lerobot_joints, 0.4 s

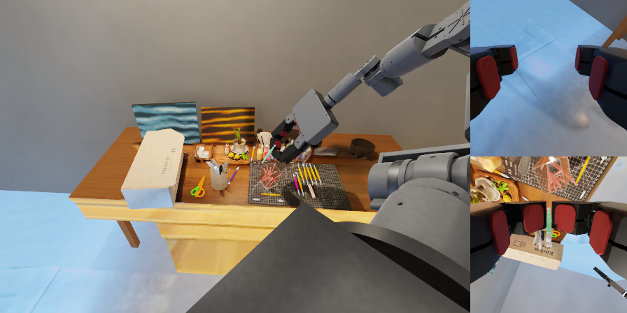R joints 52 30 62 66 18 53 48, 550 -657 203, 45 30 -84, -79 56 -22, 2. L joints -82 -91 107 -96 21 45 -28, 701 411 -64, 73 0 -68, 2 -100 2, 106. Torso joints 569. Base. Head -43 39. Camera 116 -39 789, 57 -53 -63, -68 -73 0
{"right_j1.pos": 52.3, "right_j2.pos": 29.8, "right_j3.pos": 62.0, "right_j4.pos": 65.9, "right_j5.pos": 17.6, "right_j6.pos": 53.0, "right_j7.pos": 48.4, "right_grip.pos": 2, "left_j1.pos": -82.2, "left_j2.pos": -91.5, "left_j3.pos": 106.6, "left_j4.pos": -95.9, "left_j5.pos": 21.2, "left_j6.pos": 44.7, "left_j7.pos": -28.4, "left_grip.pos": 100, "t1.pos": 569.4, "forward.pos": 0.0, "left.pos": 0.0, "turn_left.pos": 0.0, "pan.pos": -42.9, "tilt.pos": 38.9}

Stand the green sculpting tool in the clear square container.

{"right_j1.pos": 51.7, "right_j2.pos": 40.4, "right_j3.pos": 54.9, "right_j4.pos": 65.8, "right_j5.pos": 21.5, "right_j6.pos": 55.5, "right_j7.pos": 72.0, "right_grip.pos": 0, "left_j1.pos": -82.2, "left_j2.pos": -91.5, "left_j3.pos": 106.6, "left_j4.pos": -95.9, "left_j5.pos": 21.2, "left_j6.pos": 44.7, "left_j7.pos": -28.4, "left_grip.pos": 100, "t1.pos": 569.4, "forward.pos": 0.0, "left.pos": 0.0, "turn_left.pos": 0.0, "pan.pos": -42.8, "tilt.pos": 38.9}
